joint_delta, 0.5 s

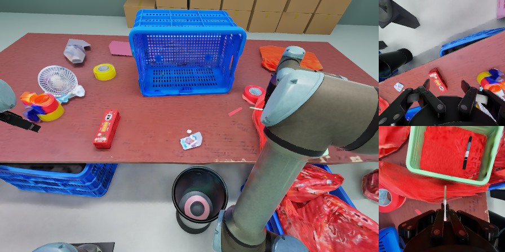R joints 64 -66 87 -112 -90 -104, 636 -464 152, 0 -1 -100, -98 20 0, 6. L joints 111 -100 112 -114 -108 46, 408 524 278, 30 -20 -93, 44 90 -5, 88. Camera -15 -14 769, 65 -5 -76, -3 -100 4

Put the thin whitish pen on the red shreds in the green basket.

R365487512507502438494 L500500500500500500499
